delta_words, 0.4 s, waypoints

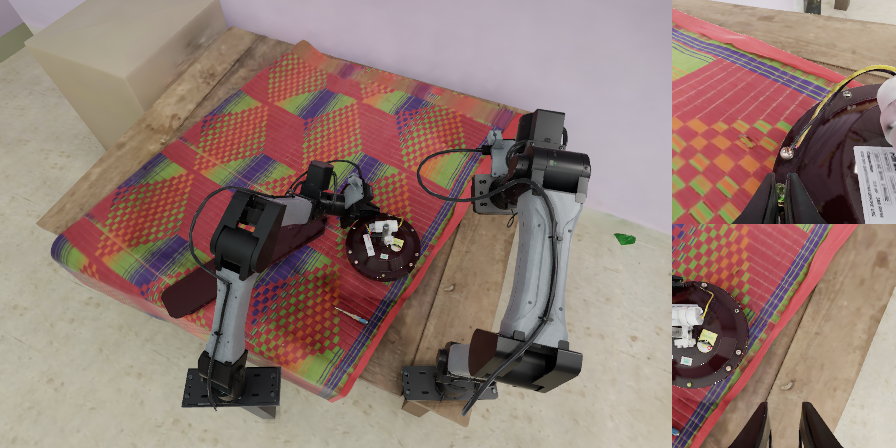R 270 605 426, -2 89 46, 100 2 0, 17. L 82 848 571, 93 37 8, 7 4 -100, 7. Camera 923, -2 85 53, 100 2 0

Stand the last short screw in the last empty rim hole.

R tipaway 0 close 1 L right 2 down 4 cw 1 close 7
